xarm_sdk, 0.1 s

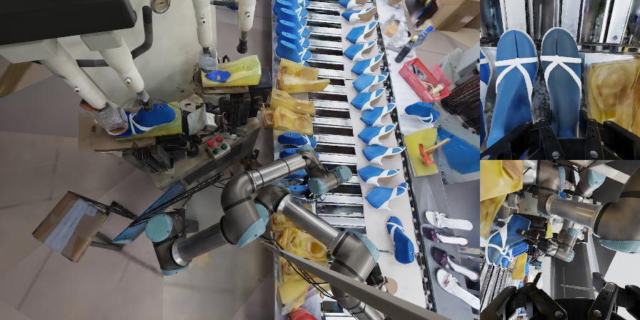R -186 -697 254, 90 31 29, -32 2 95, 87. L 124 -516 113, -6 32 -95, -99 10 10, 52. Camera -25 -84 1347, 27 -8 -96, -10 -99 5
right.set_servo_cartesian([-185.9, -697.2, 253.7, 72.8, 6.9, 107.0])
right.set_gripper_position(844)
left.set_servo_cartesian([124.1, -515.8, 112.6, 174.2, 18.0, -97.4])
left.set_gripper_position(504)

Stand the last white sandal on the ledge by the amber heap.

right.set_servo_cartesian([-185.9, -697.2, 253.7, 72.9, 6.8, 107.0])
right.set_gripper_position(850)
left.set_servo_cartesian([124.1, -515.8, 108.7, 174.2, 18.0, -97.5])
left.set_gripper_position(849)
